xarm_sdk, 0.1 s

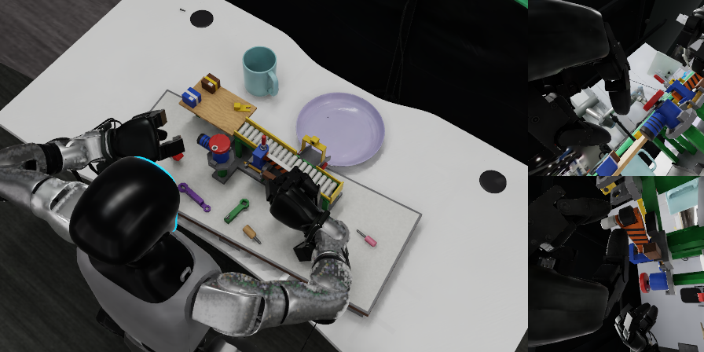R 354 -44 144, 90 38 -21, -39 92 -1, 18, tips -9 71 130, -7 99 128, -48 45 62. L 277 197 182, 86 0 -52, -14 96 -24, 24, tips 6 -73 130, 7 -101 130, -40 -46 63. Camera -286 -384 1383, 42 27 -86, 55 -84 0
right.set_servo_cartesian([354.3, -43.8, 143.9, -177.2, 77.8, -154.1])
right.set_gripper_position(153)
right.move_thumb(-8.9, 70.6, 130.3)
right.move_index(-6.8, 98.9, 127.8)
right.move_middle(-47.7, 45.3, 62.5)
left.set_servo_cartesian([277.0, 197.1, 182.1, -155.2, 55.2, -150.9])
left.set_gripper_position(205)
left.move_thumb(5.5, -73.1, 130.4)
left.move_index(6.5, -101.2, 129.7)
left.move_middle(-40.0, -46.1, 63.0)

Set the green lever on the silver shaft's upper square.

right.set_servo_cartesian([353.6, -43.0, 145.0, -177.6, 78.2, -154.4])
right.set_gripper_position(219)
right.move_thumb(-9.0, 70.1, 130.4)
right.move_index(-6.9, 99.2, 127.9)
left.set_servo_cartesian([276.9, 197.2, 182.2, -155.2, 55.3, -150.9])
left.set_gripper_position(189)
left.move_thumb(5.5, -72.9, 130.4)
left.move_index(6.5, -101.4, 129.7)
